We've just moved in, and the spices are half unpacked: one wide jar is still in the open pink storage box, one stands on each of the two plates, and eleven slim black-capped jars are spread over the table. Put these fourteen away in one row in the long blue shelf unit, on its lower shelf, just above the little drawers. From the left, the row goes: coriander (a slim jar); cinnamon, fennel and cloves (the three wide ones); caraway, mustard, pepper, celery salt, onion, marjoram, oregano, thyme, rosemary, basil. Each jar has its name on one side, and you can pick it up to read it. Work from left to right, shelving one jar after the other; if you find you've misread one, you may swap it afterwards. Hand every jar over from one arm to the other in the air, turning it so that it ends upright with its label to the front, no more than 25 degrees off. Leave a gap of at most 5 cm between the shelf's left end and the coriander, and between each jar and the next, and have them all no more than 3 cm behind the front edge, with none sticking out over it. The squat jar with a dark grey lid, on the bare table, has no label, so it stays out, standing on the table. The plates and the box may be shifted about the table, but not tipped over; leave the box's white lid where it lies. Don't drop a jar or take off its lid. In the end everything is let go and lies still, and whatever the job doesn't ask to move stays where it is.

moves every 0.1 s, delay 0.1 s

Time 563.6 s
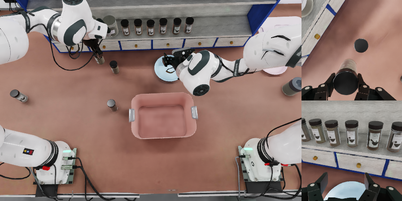C570 R523717401471548583595506530072e616602314 L430710394498600504567505426045e384593294

R500483473504502495500 L551493497496483497490
R498483472505502494500 L553494498496482497490
R501483475505502494500 L547495499496484497490
R500484474505502494500 L550495498496483498490
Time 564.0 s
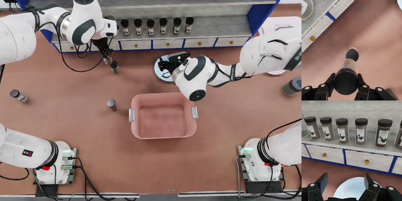C570 R517717394469548582595506532072e614602312 L442709393499600504580503439045e387594296

R499485473504502495500 L552494498496482498490
R503485477504502495500 L546494499497484499490
R503486477504502494500 L549494499497484499490
R503487478504502494500 L550494499497482499490
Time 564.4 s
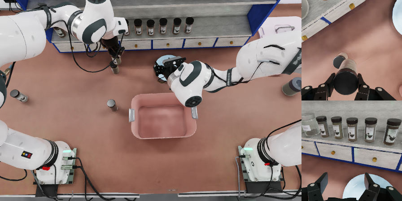C570 R512716388468548582594506534072e612602311 L453709393500600503588502453045e390596300

R506487481504503494500 L543494500497485500490
R505488482505503494500 L546494500497484500490
R505488482505502494500 L549494500497482500490
R507489485504502495500 L543495500498485501490
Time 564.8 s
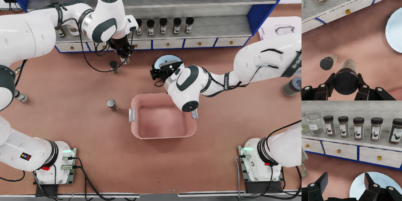C570 R507715383467547582593505535072e611602310 L465708392501600502596500473045e394599304

R508491486503503495500 L547495500498484501490
R509491487503503494500 L549495499498483501490
R510491489504503494500 L543494500498485500490
R511491492504503494500 L546494500498484500490
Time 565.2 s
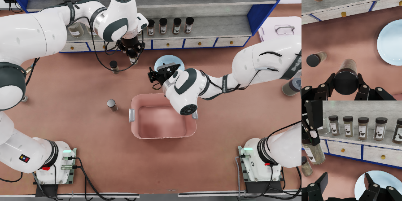C570 R505715379466547581593506536072e610601309 L476707392500600502599500489045e398602307

R514492495504504494500 L547494500497483501490
R516493497503504494500 L542494500498485501490
R516493498503504495500 L541495501498486501490
R516493498503504495500 L537496501498487501490
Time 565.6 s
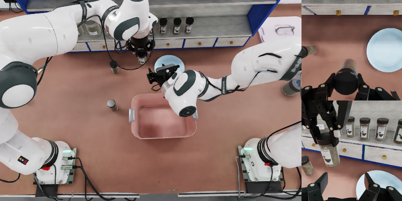C570 R504715378466547582593505536072e610601308 L489706391501600502600499508045e404606311

R516493498503504495500 L533496501498489501490
R514493497503503495500 L529496501498491501490
R512493497502502497500 L522496501498494501490
R509492497 L518496501498495501490
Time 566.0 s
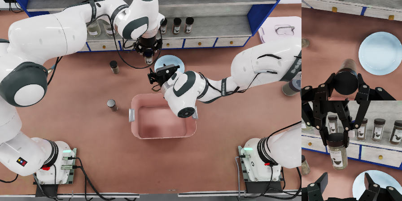C570 R507715378470547583594501534072e610601307 L496706391501600501598499520045e408609313

R507493499 L516496500499496501490
R504495500 L516496500499496501490
L516496498499496502490
L516496498498496502490
